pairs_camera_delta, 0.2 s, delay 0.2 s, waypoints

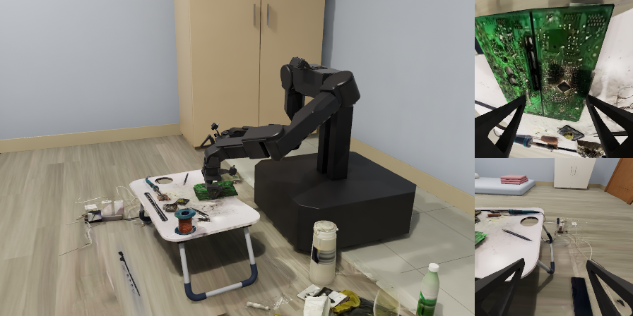R -160 -44 2198, -87 45 -17, -35 -35 87, 99. L -111 138 1871, -5 85 52, 23 52 -82, 99. Camera 798, 0 -94 -34

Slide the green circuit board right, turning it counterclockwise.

R: position x=+0 y=+0 z=-1 rotation rx=+0.2 ry=+0.0 rz=-0.2 | L: position x=+24 y=-9 z=+16 rotation rx=+0.1 ry=+0.9 rz=+0.5 grip=-1
